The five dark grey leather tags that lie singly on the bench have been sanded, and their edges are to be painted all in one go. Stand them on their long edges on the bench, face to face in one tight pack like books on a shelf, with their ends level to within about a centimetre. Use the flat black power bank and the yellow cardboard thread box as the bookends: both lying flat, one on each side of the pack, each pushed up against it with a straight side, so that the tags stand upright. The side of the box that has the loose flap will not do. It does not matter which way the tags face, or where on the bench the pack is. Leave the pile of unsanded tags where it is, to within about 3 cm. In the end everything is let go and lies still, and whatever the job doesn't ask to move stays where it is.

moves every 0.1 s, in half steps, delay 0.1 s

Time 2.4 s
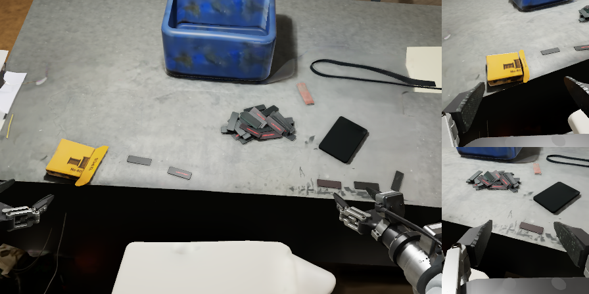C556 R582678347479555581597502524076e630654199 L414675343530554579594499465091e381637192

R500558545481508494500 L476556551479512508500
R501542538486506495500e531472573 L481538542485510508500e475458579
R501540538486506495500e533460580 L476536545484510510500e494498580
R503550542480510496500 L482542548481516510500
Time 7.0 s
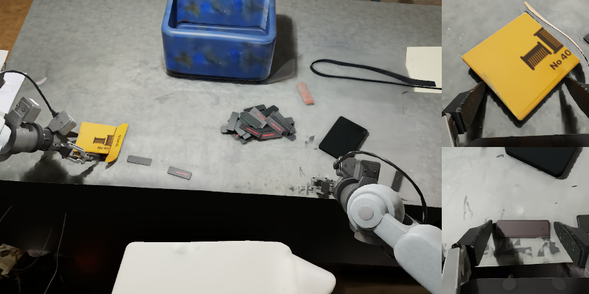C556 R584710369504582557600501491076e637634251 L425707389538581544576500435091e397638264

R499514492e503484508 L551498524501494499500
R499514492e502482510 L555496522501494499500
R499514492 L552498522500488500500
R499514492 L553498515
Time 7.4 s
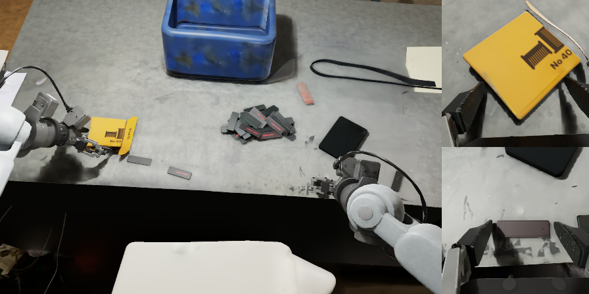C556 R584710369504582557600501491076e637632251 L434707394535581547580500440091e401640267

R499514492 L559496512501496499500e505488512
R499514492 L553498515500490500500e489450522
R499514492 L546502509
R499514492e502486507 L541504505500496506500
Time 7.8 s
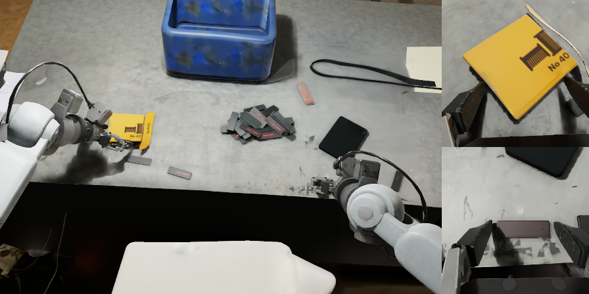C556 R584710369504582557600501491076e637632252 L446707397534580549583498444091e402637270

R499514492e503484508 L553504510500490503500
R501514490 L548502503
R501514490 L551500505500496503500
R499514489 L556502509500490500500
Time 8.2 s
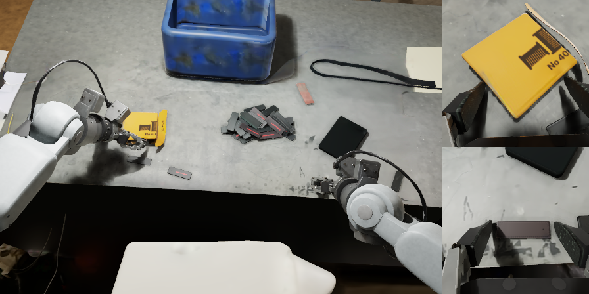C556 R584710369504582557600501491077e638630252 L455707399531581551586500449091e403631274

R499514489 L555502504
R501514490 L558500504499496501500e521480524
R501514490 L556500509499490501500e526480528
R499514489e502488507 L554498505
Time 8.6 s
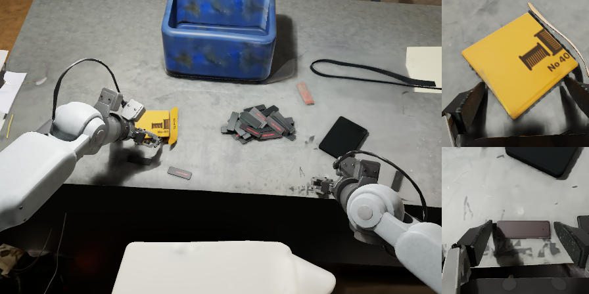C556 R584710369504582557600501491077e638630253 L465707401527581552589499455091e407628278

R499514489e502486507 L557500505500496500500
R499514489 L555502511501488501500
R501514490 L555502504e528490522
R501514490 L554500502499496499500e527484521
